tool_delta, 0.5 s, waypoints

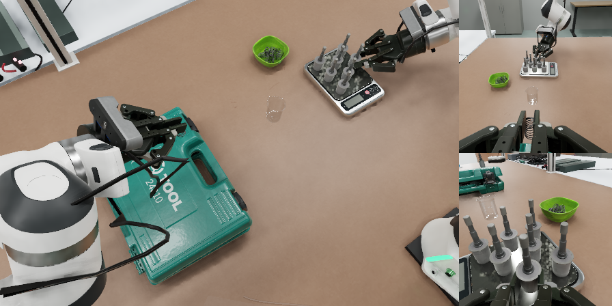R 370 761 657, -88 46 -7, -7 0 100, 26. L -88 548 318, 73 45 52, 58 0 -82, 14. Camera 810, 1 90 43, 100 -1 0

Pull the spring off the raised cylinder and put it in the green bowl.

R506501495500500500515 L518507561500499501486
